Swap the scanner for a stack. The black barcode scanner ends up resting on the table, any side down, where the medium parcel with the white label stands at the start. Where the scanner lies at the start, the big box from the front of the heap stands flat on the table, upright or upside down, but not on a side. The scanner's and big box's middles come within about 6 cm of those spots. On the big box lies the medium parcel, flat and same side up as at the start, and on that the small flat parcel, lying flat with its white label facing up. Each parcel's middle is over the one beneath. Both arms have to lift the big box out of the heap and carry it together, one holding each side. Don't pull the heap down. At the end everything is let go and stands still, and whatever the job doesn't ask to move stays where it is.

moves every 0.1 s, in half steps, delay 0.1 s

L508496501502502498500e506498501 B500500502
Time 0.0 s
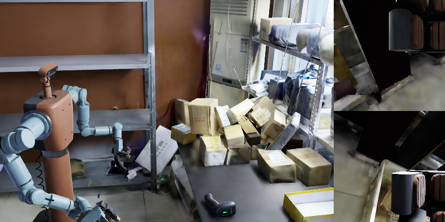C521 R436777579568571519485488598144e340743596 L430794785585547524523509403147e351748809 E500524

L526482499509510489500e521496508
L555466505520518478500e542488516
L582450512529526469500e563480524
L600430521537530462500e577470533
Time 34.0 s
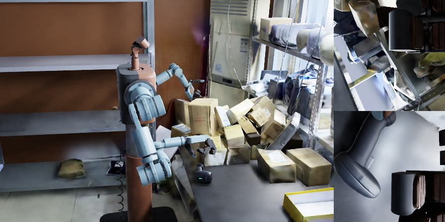C521 R546719660516597481401517504072e494696578 L569692886592469478533594506146e461674854 E500550

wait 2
R503498503e502500502
R512492511501498496500e505500505
R523482525504494491500e510500508
R535474538506492489500e515500514
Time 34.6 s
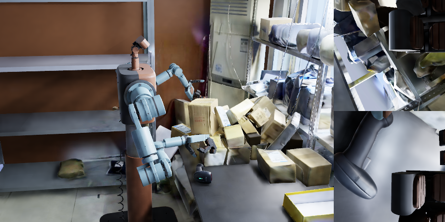C521 R547719662518597481402519502073e495696578 L569692886592469478533594506146e461674854 E500550

R543468546507490487500e519500516
R550460554507488485500e524500520
R557454557507486485500e528498522
R562448562508484483500e531496527
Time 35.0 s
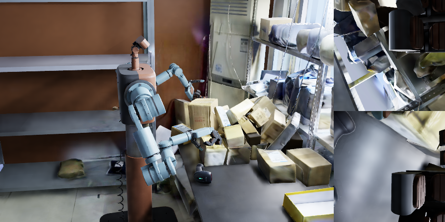C521 R557711673529595489404528494073e500696582 L569692886592469478533594506146e461674854 E500550

R568444564508484483500e534496530
R570442564505484487500e538494535
R571440562504484489500e539492537
R571440560504484491500e539488537
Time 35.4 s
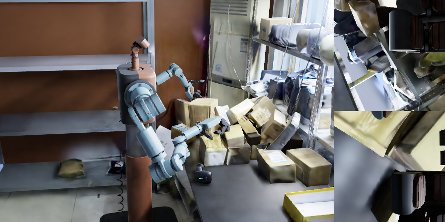C521 R572700688540592498409539483073e507695589 L569692886592469478533594506146e461674854 E500550

R572440554502484492500e541486539
R569442552501484496500e541484539
R566448547500484500500e540480541
R561450542499484504500e538478541
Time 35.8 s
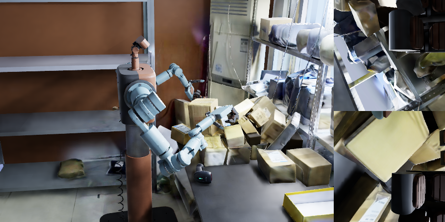C521 R587688700542590505414542472073e516692597 L569692886592469478533594506146e461674854 E500550

R554454536498484508500e538476541
R545458536501484515500e536474541
R536464532499484516500e534472542
R524468530500482518500e530470539
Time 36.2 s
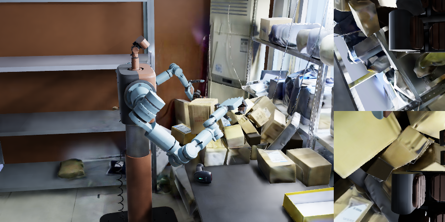C521 R597680708533594509415534460073e524687606 L569692886592469478533594506146e461674854 E500550

R514470530501482523500e528468539
R502474529503480525500e529466537
R501478523497482522500e525466534
R484480527501482525500e521468533
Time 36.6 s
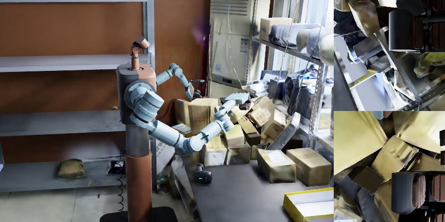C521 R600675714514598513417519448073e530681614 L569692886592469478533594506146e461674854 E500550

R481482522500482520500e516472530
R475484521500482520500e514474530
R473486519500484520500e511476525
R474488515499486516500e510480521
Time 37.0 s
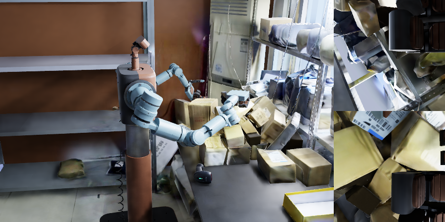C521 R595672719495599513423504437073e533675620 L569692886592469478533594506146e461674854 E500550

R479490512499490512500e507484516
R484492509500492510500e506488511
R490496506499494504500e502492509
R497496503e501498504
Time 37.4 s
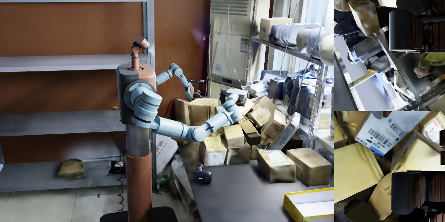C521 R591670721485598512428497431073e535672623 L569692886592469478533594506146e461674854 E500550

hold
hold
hold
hold
R489500506498498502529
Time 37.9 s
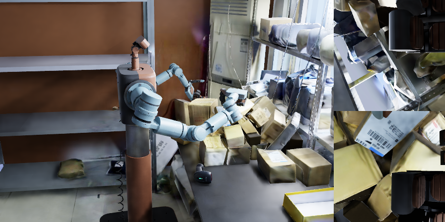C521 R590670721485598512428497431073e535672624 L569692886592469478533594506146e461674854 E500550

R479502512496496501529
R479502514495494497512
R477500513494494499500
R484498509
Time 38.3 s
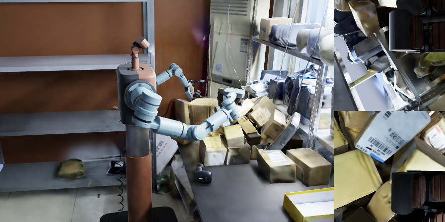C521 R586670724484598508430495429101e535671624 L569692886592469478533594506146e461674854 E500550

R488506508498496498507
R483514511498496500507
R481514512498498502500
R488516508
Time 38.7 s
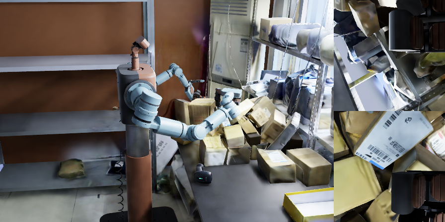C521 R583672726484599506432494427107e535672625 L569692886592469478533594506146e461674854 E500550

R490518506
R490516506
R493514505
R495512503
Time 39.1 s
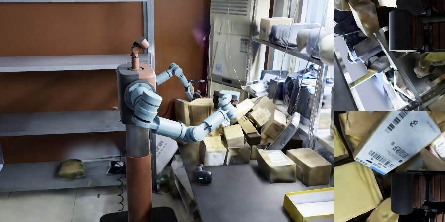C521 R581675727484599506432493427107e533674626 L569692886592469478533594506146e461674854 E500550

R493512503
R493510503
R495510503
R495508503
